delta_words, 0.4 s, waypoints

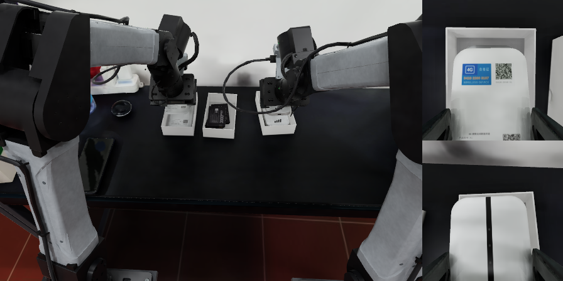R 153 488 535, -7 78 63, 100 3 6, 63. L -101 494 532, 3 92 40, 100 -1 -4, 62. Camera 563, -2 78 63, 100 3 0

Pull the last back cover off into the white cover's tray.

R right 6 down 9 near 5 tipnear 2 tipright 2 close 41 L left 1 down 2 near 4 tipnear 1 tipleft 1 close 40
